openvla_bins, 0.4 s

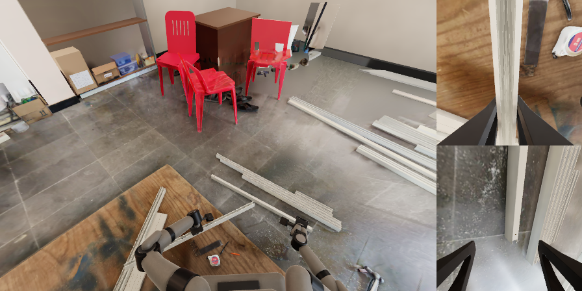R 485 495 1210, 29 26 92, 41 -90 13, 73. L -127 502 1164, 4 74 67, 44 59 -67, 18. Camera 1340, -3 -70 -71

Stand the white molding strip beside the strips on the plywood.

165 137 155 106 126 144 210 94 152 124 131 99 101 0
